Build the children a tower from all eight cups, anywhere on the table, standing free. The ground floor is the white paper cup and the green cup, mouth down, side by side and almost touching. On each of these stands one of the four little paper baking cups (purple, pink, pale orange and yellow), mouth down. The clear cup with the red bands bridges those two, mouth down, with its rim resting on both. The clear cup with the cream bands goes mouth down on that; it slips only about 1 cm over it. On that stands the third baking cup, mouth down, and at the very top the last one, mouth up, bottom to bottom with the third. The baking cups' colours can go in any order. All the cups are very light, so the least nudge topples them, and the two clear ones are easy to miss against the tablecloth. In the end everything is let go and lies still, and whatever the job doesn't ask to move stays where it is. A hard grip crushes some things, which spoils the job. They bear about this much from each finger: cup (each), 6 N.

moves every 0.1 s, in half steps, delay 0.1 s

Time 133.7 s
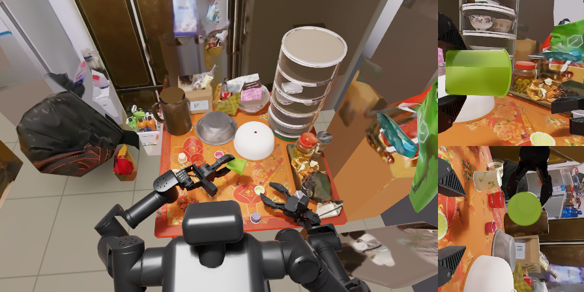C555 R545784384427522565567504574072e595737262 L506759412579522557480597489063e390741322

R519546490490496477500 L487520509539520541500
R500530504495498486500e501504508 L487520511541518541500
R494514506e494510504 L485522509541518541500
R496500504 L486522505539520541500
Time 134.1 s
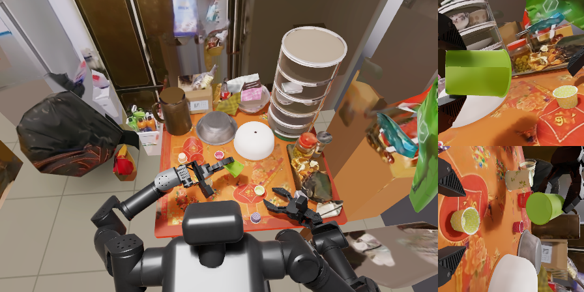C555 R548791382429534562566500575072e598733263 L504763413579529554456588518063e388735326

L483520507539522541500
L483520507539522541500
L479522508539522541500
L478524504539524539500
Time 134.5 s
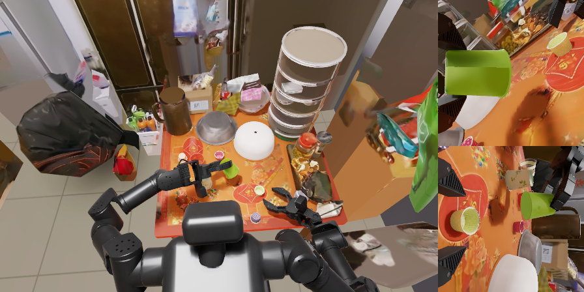C555 R547791383429534562566500575072e598734262 L500768415577537552438561549063e386729330

L476524502539524539500
L476528502537524539500
L476530500535524537500
L472530498533524536500
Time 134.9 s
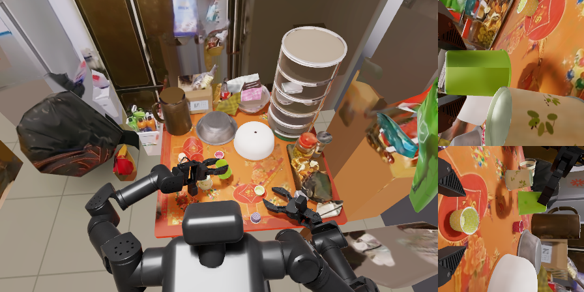C555 R547791383429534562566500575072e598734263 L495773416575544550436525573063e385724333

L476536496524520526500
L482538495516514519500
L490538497507506510500
L494532498
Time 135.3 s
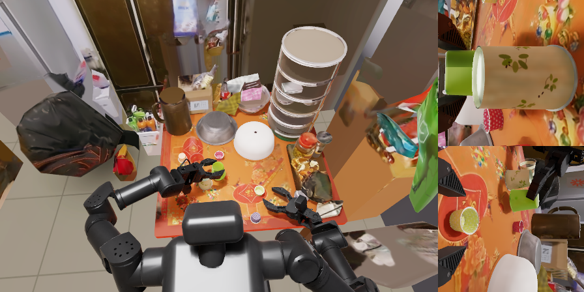C555 R547791383429534562566500575072e598734263 L491780416573548549444502583063e383722333

L498522498
L502512496
hold
hold
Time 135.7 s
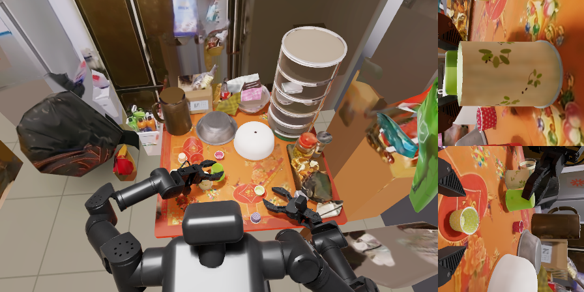C555 R547791383429534562566500575072e598734263 L490783416573549549444501583063e384723332

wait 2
R489506511 L500506500
R477510520 L498508500502502502500
R468516529500500500494 L498514498
R464520533500500500494 L500516498
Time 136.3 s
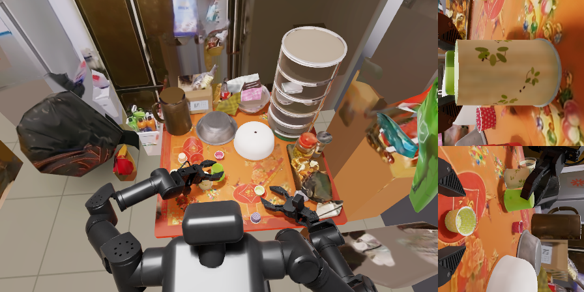C555 R544792385429534562566500575071e597736265 L490784416573549549444500583063e384723332

R468516529500500500492 L500514498
R474512524500500500494 L502510498
R485510515500500500494 L500506500
R493508509498500500495 L500504498
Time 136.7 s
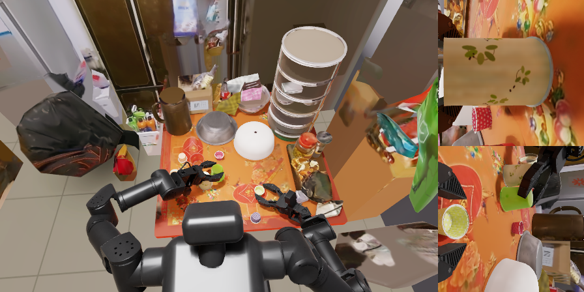C555 R538795390429534562566499575063e595740269 L490786416573549549444500583063e384724332

R498506504498500500488
R500502502500500500489
R502502500500500500492
hold
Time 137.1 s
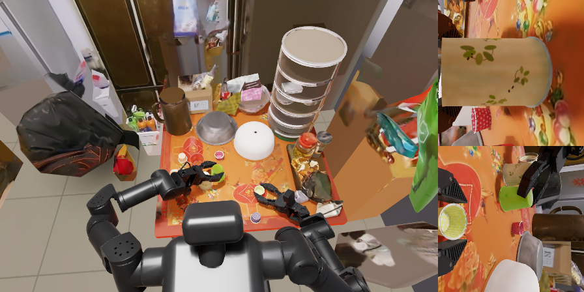C555 R537796391429534562566500575052e594741271 L490786416573549549444500583063e384724332

hold
hold
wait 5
R502486500 L500500500500500500520
R500470500 L500500500500500500520
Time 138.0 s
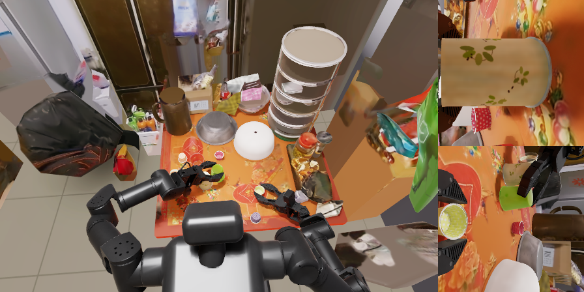C555 R537796391429535562566500575052e594741270 L490786416573549549444500583065e384724332

R496454502495504508500 L500498500500500500516
R494450504489506517500 L500496500500500500506
R489460507478512530500 L490490495
R485468511471516538500 L481484489
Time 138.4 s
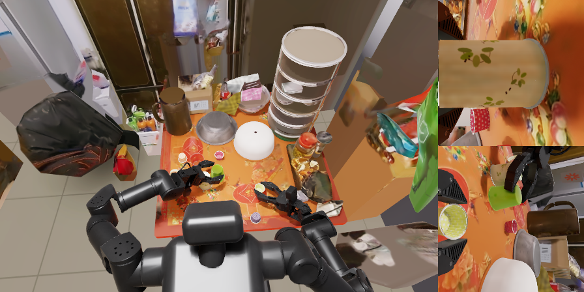C555 R537789392429533562568513572052e596739269 L490786415573549548445500583083e384724332

R481472512467516545500 L469476482
R481470518465516545500 L464466479
R481470519465516545500 L462462479
R479468520467514545500e469530510 L468460478
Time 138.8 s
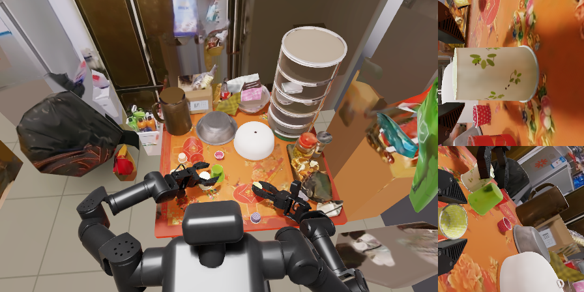C555 R533785393427526563565552555052e593742270 L483782411572549548444501583083e378721328

R478472522465514545500e465534515 L509450485509500489500
R480470526466514547500 L550438494517502481500
R480470526466512547500 L575434478510506469480
R480472524463512545500 L576428470499506464480
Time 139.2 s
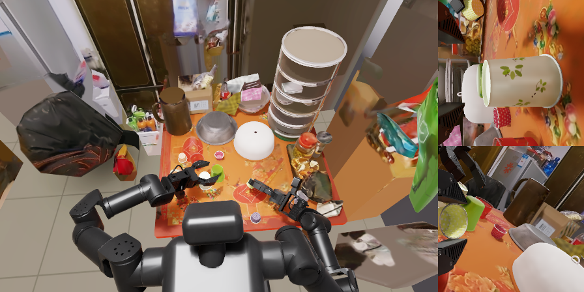C555 R527780397425517564543586527052e586748274 L489770407579536550446502584080e374721324

R478470526463510545500 L559436463491504467484
R476468526466508547500 L545444460490504473494
R476468528464508547500 L534466473493504483500
R470470528461508545500 L529480488497502490500
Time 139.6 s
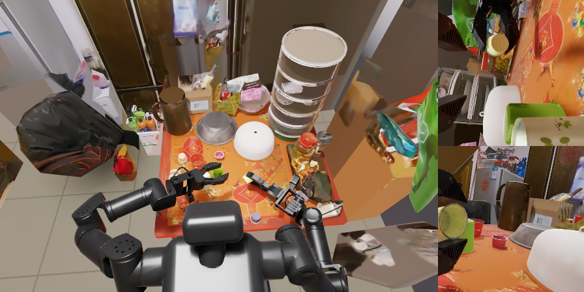C555 R522774401424510565512599498052e580752279 L499760400586523546450517585064e375724323

R466466529463506545500e460522525 L518490499
R464462529464504547500 L506496502
R468464529469504541500 L500496504
R470466524473502534500 L500496502
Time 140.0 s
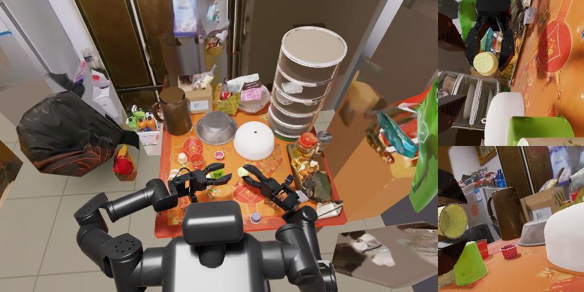C555 R517768406425504566483595475052e575756283 L501759400586522545451518585064e376725323

R475472518480500526500 L500496502
R479476514487500517500e503500510
R489486509495500508500e510496505
R494492500
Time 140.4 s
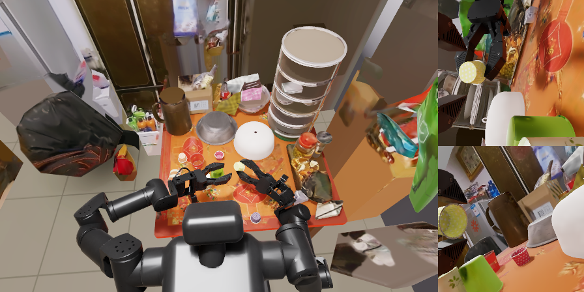C555 R512764409425500566467587462052e572757285 L501759400586522545451518585064e376725324

R500496500
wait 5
L515498507500500498500
L529496514502498496500
L540502523502498496494
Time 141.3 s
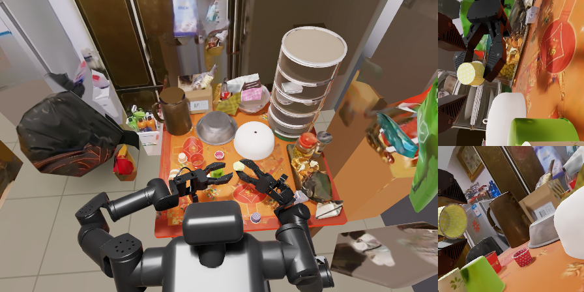C555 R512764409425500566467587462052e573757285 L504758401587520546451519585064e379726325

L544512527502498498494
L536512525502500500492
L527510518500500502495
L515508513500500502493
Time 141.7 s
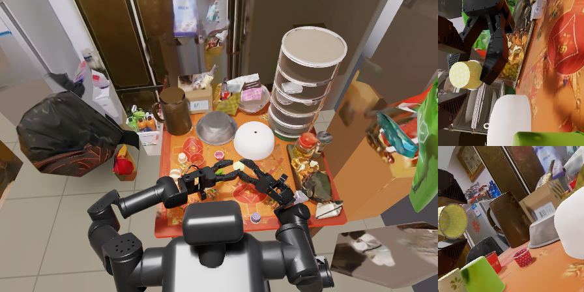C555 R512764409425500566467587462052e573757285 L511759405587519546450518585057e385729329

L511504507500500500495
L502506504500500500487
L502504502500500502489
L500506500500500502492
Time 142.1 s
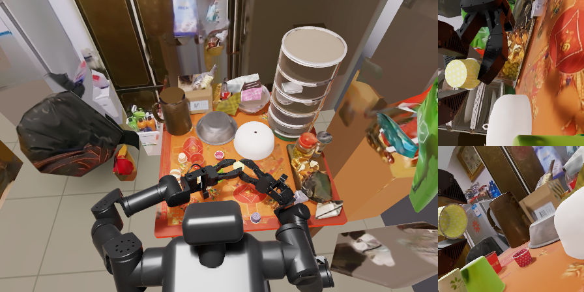C555 R512764409425500566467587462052e573757285 L513760407586519547450518585045e387730330

L502504498
hold
L500504498
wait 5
R500500500500500500522
R500500500500500500522
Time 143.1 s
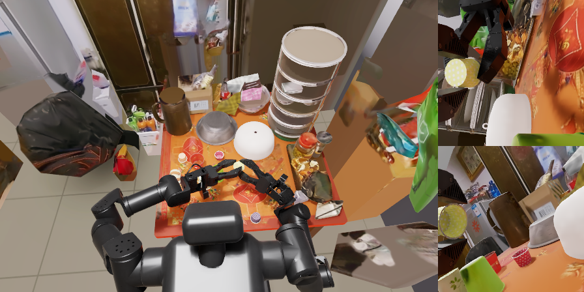C555 R512764409425500566467587462054e573757285 L513760407586519547450518585044e387730330

R500500500500500500517
R502500500500500500507 L498494504
R513500489e521490490 L498494504
R525500480e527486480 L498496504
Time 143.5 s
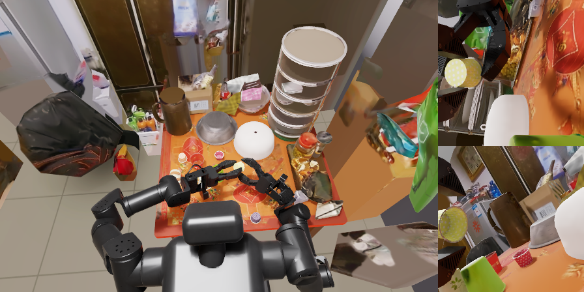C555 R513762409425499566466587463073e574756284 L513761406586519546450518585044e387730330

R534508469 L500496502
R541506463
R549508462500500494500 L486498495496500504500
R549510462503500492500 L473498488495500508500
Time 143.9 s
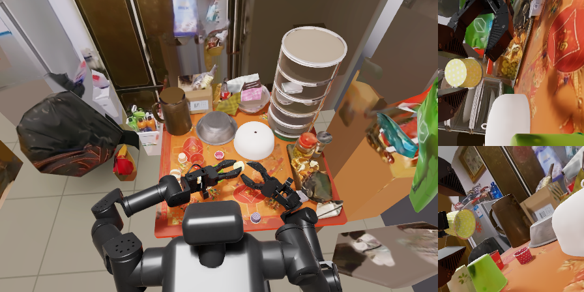C555 R519763403424500565467587463073e579754280 L513761406586520546450518585044e387729331

R540520473512494475500 L457498491488498521500
R531534484521488458500 L451504490481496534500
R528536494526484452500 L444496498479494542500
R524534496530480450500 L442498499474494548500
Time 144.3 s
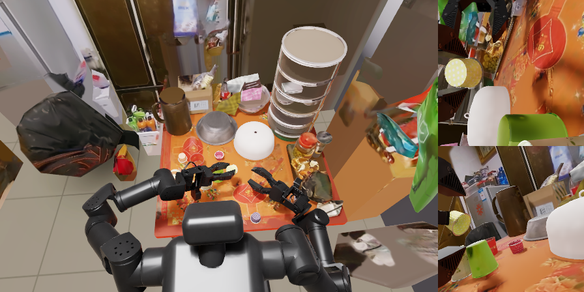C555 R526768397421509561489595472073e585750279 L503764403579542544444520581044e384721333

R522532496532478451500 L440496505474494550500
R522528496532476453500 L437494511476492550500
R521528492535474455500 L431498513474490552500
R521526492537470457500 L429500514474490552500
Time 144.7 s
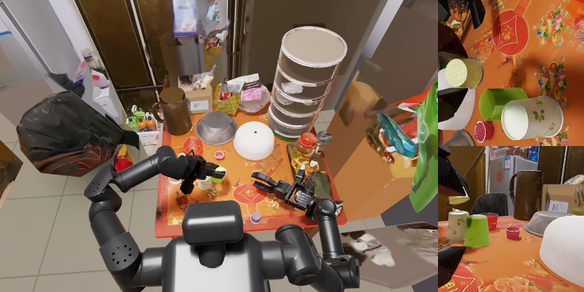C555 R529775395417524551526597497073e592746285 L490765402555576535434514574043e391708344

R519524486537468461500 L425506514476488548500
R519522482537466465500 L421512512477488546500
R516526475540462469500 L433524511485492535500
R518530469540460471500 L451530510490494523500
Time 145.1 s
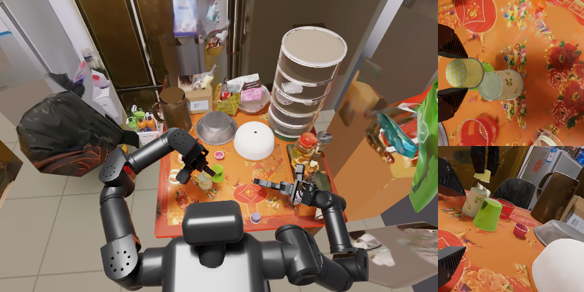C555 R534780392414534537548580537073e599739289 L475768403522595522426502567043e404696353

R519532460540460475495 L472534502495496510500
R519530456540458479495 L492530503e502496502
R520532448539458483495 L500520498e500490500
R524530446541458487500 L496506498
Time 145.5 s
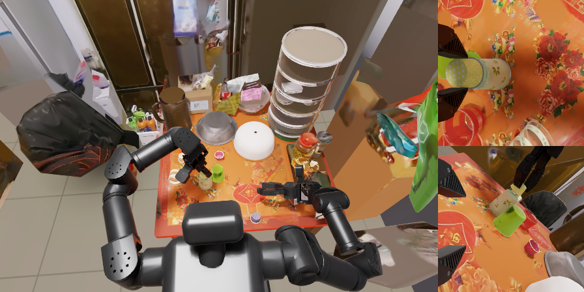C555 R537784386411538524544558569069e605733288 L472773404518596520424501565043e407695354

R527530440541458491500
R529528436542458495500
R529524430542460499500e480524479
R526520424542462503500e474532478
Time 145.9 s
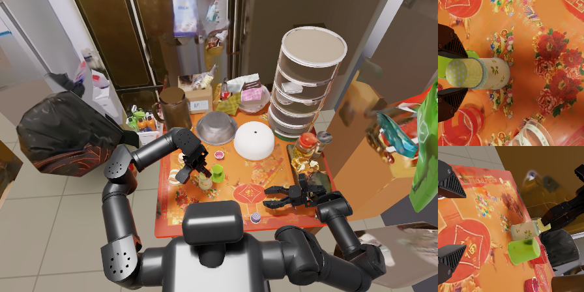C555 R542787374408538507519529594068e605732286 L471773404518596520425500566043e407694354

R520516426539468505500 Le502484502
R516514429533474505500 Le502482502
R498514448520484504500 L496500502
R486516469510492501500
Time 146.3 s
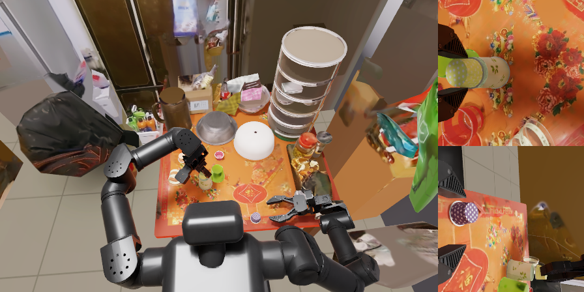C555 R545790359406535495496503600068e601736282 L471773404517596520425500566043e407692354

R489508485e506492502
R495504492e510490503
R504506496
R502504496
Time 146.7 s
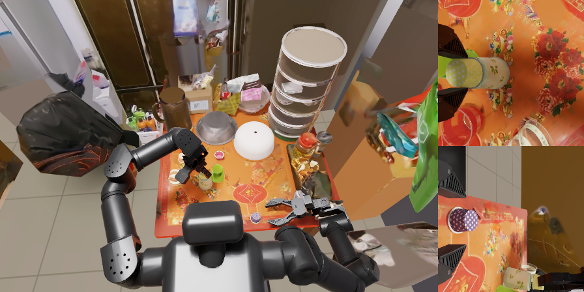C555 R543791356406534494493499600068e601736282 L471773404518596520424500566043e407692354

R502504498
hold
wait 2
R484504501500500500495 L502506500498510506500
R468508500500500500495 L504510502497520510500
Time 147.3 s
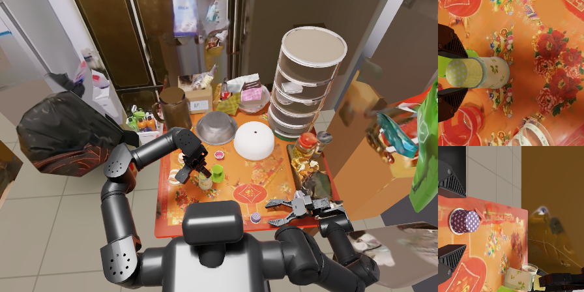C555 R543791356406535494493500600067e601737282 L471774404517597520425500567043e407692354

R452512498500500502493 L506512500496514506500
R446516496500500502495 L500512502
R452514496500500500494e492508501 L498512500e500490500
R462508497e496504500 L502512498e500486500
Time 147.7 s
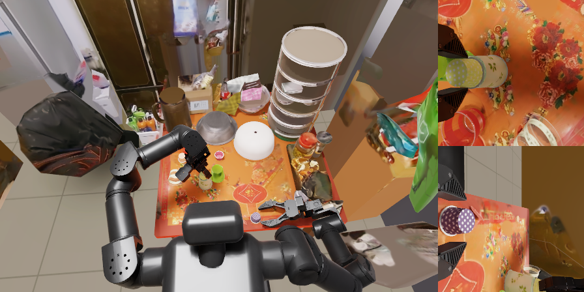C555 R535795356406535494494500600060e599739281 L472776404515597517431498572043e412691355

R478504496500498500494 L498504500
R486502497
R490500501500500502488
R494500500500500502489
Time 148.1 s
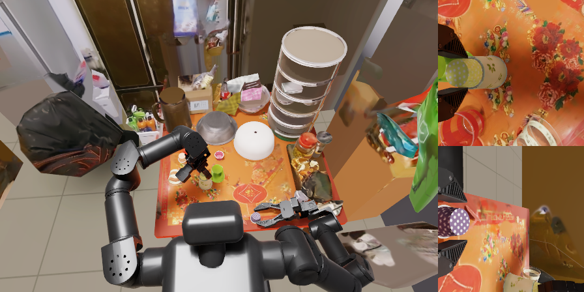C555 R531796355406535494493500600054e599739281 L472777404515597517431498572043e412689355

R498498502500500500492
R498500500
hold
hold
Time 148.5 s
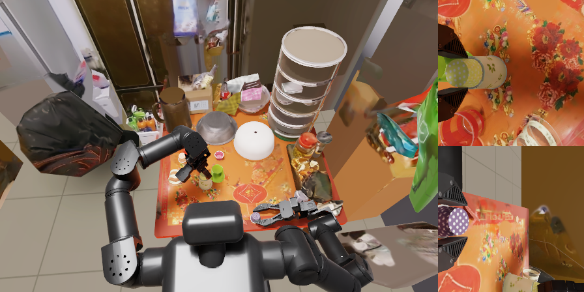C555 R530796355406535494493500600046e599739281 L472777404515597517431498572043e412689355

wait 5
R500484500 L500500500500500500520
R500468500 L500500500500500500520
R495454510 L500498500500500500516
R485446519 L500496500500500500506
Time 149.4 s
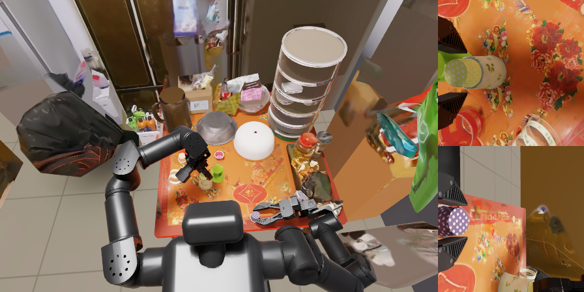C555 R530792356406534494494500600046e600738281 L472777404515597517431498572059e412689355

R462450547504500502500 L498482498
R443458571506500502500 L496468496
R430462584506500502500 L492452497e488458495
R427462590506500502500 L492442497e485452493
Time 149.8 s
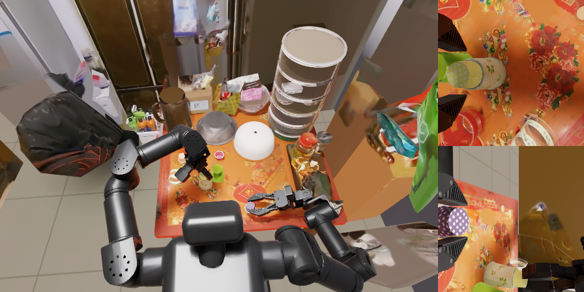C555 R520783368406535495495499600046e599739289 L472772402515598516431499572063e411686354

R425462590 L486440499504496500500
R427462592 L486444499506492500500
R429462592502500500500 L487460507512472497500
R427462592500500500500 L487474515516456495500
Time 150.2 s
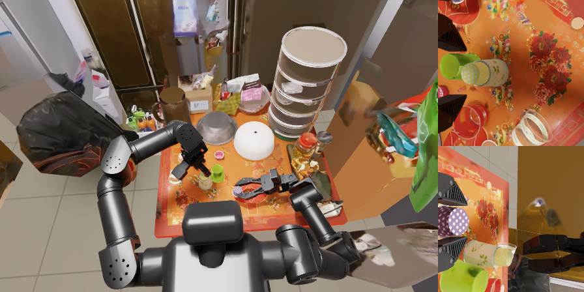C555 R507777383406535496495498600046e593743302 L470762402515597520426498567063e407680353

R427460592500498500500e435516593 L479486518516446495534
R429460592500498500500e429508596 L481484518517444493534
R433462589498498500500 L479478516519444492526
R436468583 L479474512517444491511
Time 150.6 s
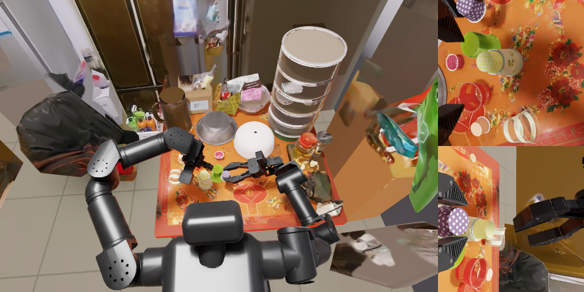C555 R492770403407535495494500600046e580745320 L465758407506592539404494528095e396680349

R449486564 L481470510515452491500
R464502547 L481468512513460491500
R482520523 L487476511510472493500
R493524509 L489486511508480495500e490516495
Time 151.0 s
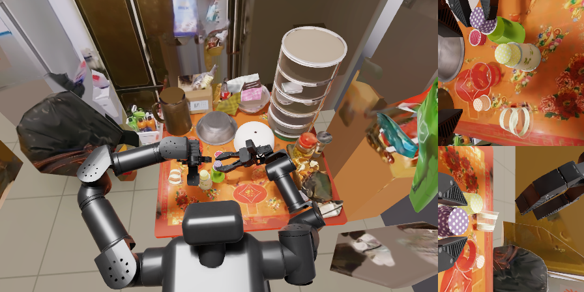C555 R485770413407535495494499600046e572744331 L461753409498588548400498500097e391682346

R500518500 L492494507504490498500e494516498
R500506498
R498500498
hold
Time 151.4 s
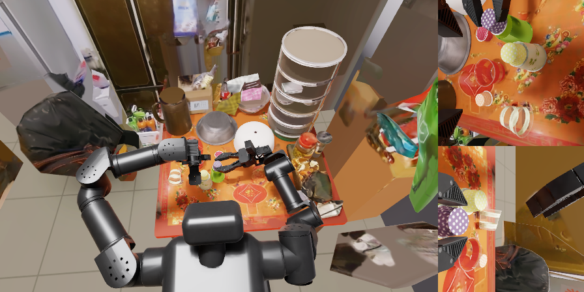C555 R485772413407535495494500600046e570744332 L460752410496587550400500493097e390684346

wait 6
R502508502498500498500
R502516504498502496500
R502518504
R500516502
